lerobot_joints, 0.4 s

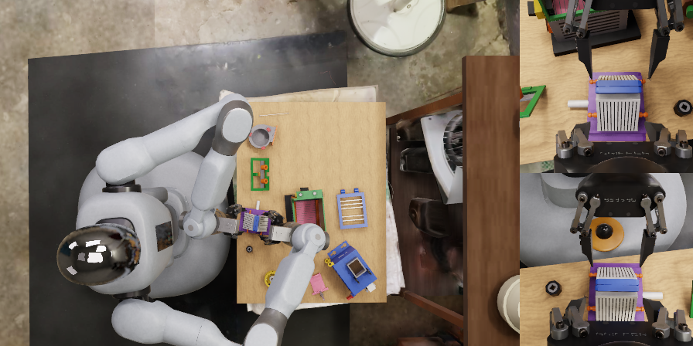R joints 36 71 -95 82 32 29 -70, 376 -34 85, -44 11 -89, 25 97 0, 70. L joints -29 -73 91 -130 -141 -21 -73, 318 -14 61, 44 -10 -89, -25 -97 -1, 69. Camera 343 132 1992, 2 1 -100, 99 -12 2
{"right_j1.pos": 35.7, "right_j2.pos": 70.5, "right_j3.pos": -95.0, "right_j4.pos": 82.4, "right_j5.pos": 32.0, "right_j6.pos": 29.4, "right_j7.pos": -69.9, "right_grip.pos": 68, "left_j1.pos": -29.1, "left_j2.pos": -72.8, "left_j3.pos": 90.7, "left_j4.pos": -130.3, "left_j5.pos": -141.2, "left_j6.pos": -20.8, "left_j7.pos": -72.9, "left_grip.pos": 68}

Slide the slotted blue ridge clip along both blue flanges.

{"right_j1.pos": 39.5, "right_j2.pos": 65.4, "right_j3.pos": -95.0, "right_j4.pos": 85.2, "right_j5.pos": 33.2, "right_j6.pos": 31.3, "right_j7.pos": -72.7, "right_grip.pos": 68, "left_j1.pos": -37.1, "left_j2.pos": -65.9, "left_j3.pos": 88.2, "left_j4.pos": -133.6, "left_j5.pos": -145.8, "left_j6.pos": -13.7, "left_j7.pos": -69.6, "left_grip.pos": 40}
